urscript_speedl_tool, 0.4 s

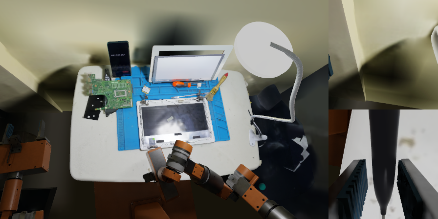R 94 791 -22, 0 100 -1, -37 0 93, 23. L -350 722 126, -14 34 93, 99 -3 16, 88. Camera 806, 15 95 27, 99 -15 0

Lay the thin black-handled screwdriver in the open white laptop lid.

speedl(in_tool([-0.006, 0.002, -0.011, 0.00, 0.00, 0.00]), a=5) # right
rq_move(255) # right
speedl(in_tool([0.000, 0.000, 0.000, 0.00, 0.00, 0.00]), a=5) # left
rq_move(0) # left
